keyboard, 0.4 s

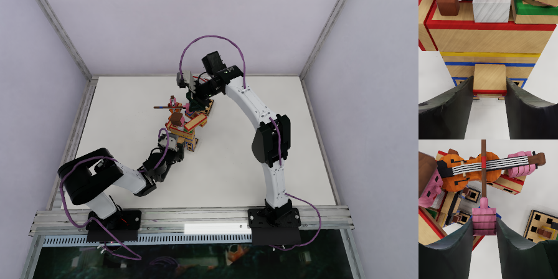R -61 724 549, -78 62 0, -2 -2 100, 24. L -104 829 446, 33 9 94, 94 0 -34, 31. Camera 928, 2 88 48, 100 -2 0

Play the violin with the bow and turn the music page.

R> x4 L> x31
